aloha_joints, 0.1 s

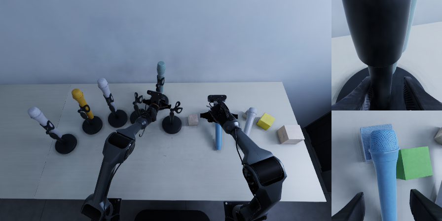R joints 22 108 -82 -23 58 36, 417 -226 151, 33 -23 -91, -14 -97 19, 52. L joints -24 143 -96 -37 -13 31, 596 77 47, 84 -20 -51, -24 -97 -1, 34. Camera 4 1 967, 48 4 -87, 2 -100 -3
[-0.414, 2.500, -1.679, -0.648, -0.223, 0.538, 0.35, 0.390, 1.883, -1.438, -0.394, 1.010, 0.626, 0.52]

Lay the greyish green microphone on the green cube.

[-0.405, 2.517, -1.697, -0.651, -0.211, 0.540, 0.00, 0.390, 1.883, -1.438, -0.394, 1.010, 0.626, 0.52]
